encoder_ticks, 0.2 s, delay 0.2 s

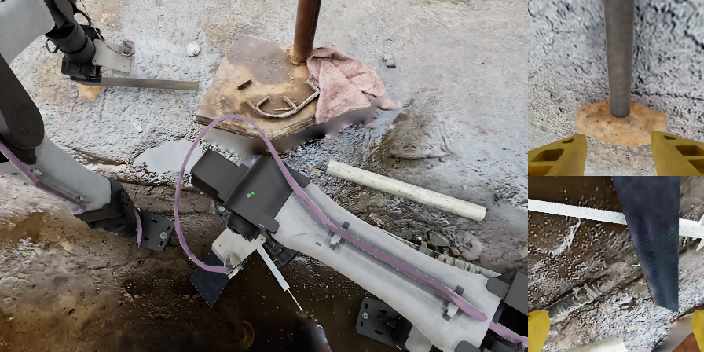R joints 76 106 91 -76 3 -78, 90 17 140, 4 -3 -100, 43 90 -1, 93. L joints 32 97 66 -45 -7 104, 288 512 91, 14 23 -96, -93 -30 -21, 42. Camera 15 -5 708, 26 10 -96, 36 -93 -1
2912,3254,3080,1184,2079,1157,93,2410,3149,2803,1530,1967,3227,42

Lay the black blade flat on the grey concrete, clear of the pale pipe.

2987,3327,3179,1155,2088,1148,93,2410,3149,2803,1530,1967,3227,43
